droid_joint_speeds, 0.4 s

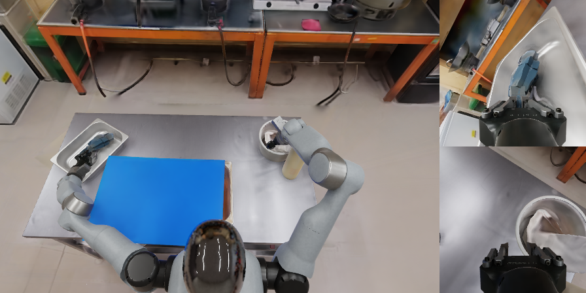R joints -109 -73 38 84 124 -26 -22, 625 -252 205, 37 14 -92, 57 -81 10, 38. L joints 168 30 -57 -34 -79 -34 -1, 664 752 61, 92 12 -38, -25 -56 -79, 10. Camera -94 -15 1304, 54 2 -84, 2 -100 0

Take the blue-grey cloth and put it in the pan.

[0.00, 0.00, 0.00, 0.00, 0.00, 0.00, 0.00, 0.63, -0.04, -0.01, 0.02, -0.06, 0.03, 0.03, -0.04, 0.50]
